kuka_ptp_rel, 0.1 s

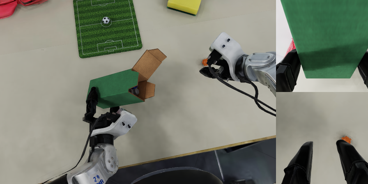R joints -63 -77 48 10 63 43 34, 353 -209 80, 50 42 -76, 64 -77 -1, 34. L joints -39 46 -59 -32 -19 52 49, 327 70 68, 97 -15 -17, -23 -57 -79, 64. Camera 103 28 672, 34 -7 -94, -20 -98 0

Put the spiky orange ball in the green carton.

R: PTP_REL {A1 0.72, A2 0.19, A3 -0.13, A4 0.74, A5 0.26, A6 -0.96, A7 -0.79}
R: GRIP(33.6)
L: GRIP(22.8)
